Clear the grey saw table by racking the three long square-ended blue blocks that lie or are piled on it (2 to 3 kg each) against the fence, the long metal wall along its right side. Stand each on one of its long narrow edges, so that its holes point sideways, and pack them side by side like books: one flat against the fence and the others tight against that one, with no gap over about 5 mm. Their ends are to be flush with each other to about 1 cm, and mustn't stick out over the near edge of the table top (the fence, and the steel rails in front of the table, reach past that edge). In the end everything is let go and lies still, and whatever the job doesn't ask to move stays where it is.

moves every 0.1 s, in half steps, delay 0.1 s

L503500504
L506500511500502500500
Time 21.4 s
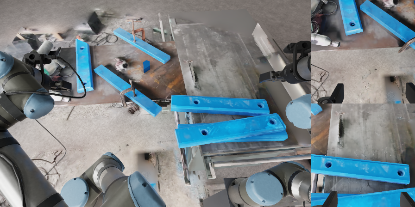C557 R618643374497587550600502504088 L399649367498589546600501504087

L514502526500506500500
L523504541498510500500
L534506557498514500500
L546508571498516502500
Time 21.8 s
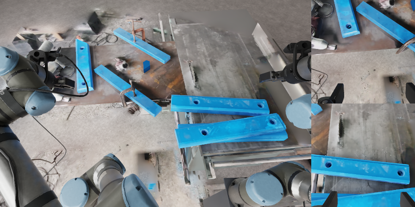C557 R618643374497587550600502504088 L403649372500589545600501500087

L562512583500518502500
L584518594500520502500
L604524601500522502500
L629530605500524502500
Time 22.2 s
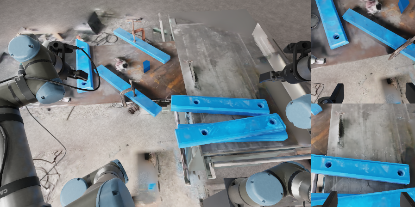C557 R618643374497587550600502504088 L417653390505589545599502486087

L655538604500524502500
L685546599500526502500
L711554589502526502500
L737562571504528499500
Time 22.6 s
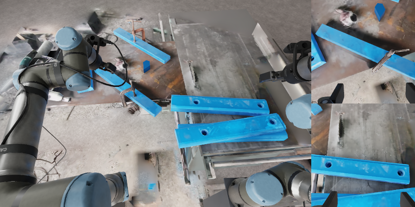C557 R618643374497587550600502504088 L444659406510589544596503472087

L759570549504528499500
L779578521504528499500
L790584491504528499500
L797592459506528497500
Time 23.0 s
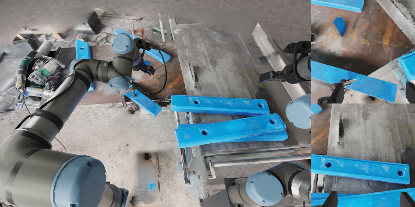C557 R618643374497587550600502504088 L492672414518588544590504456087

L691560465504518497500
L687562443504518497500
L705570416504520497500
L684564421504518497500
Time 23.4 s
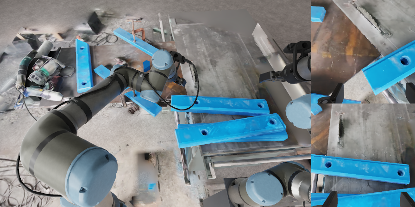C557 R618643374497587550600502504088 L532685406525587543583504444087

L669564407503516495500
L678570384503516495500
L731598328503522493500
L700592325503520493500
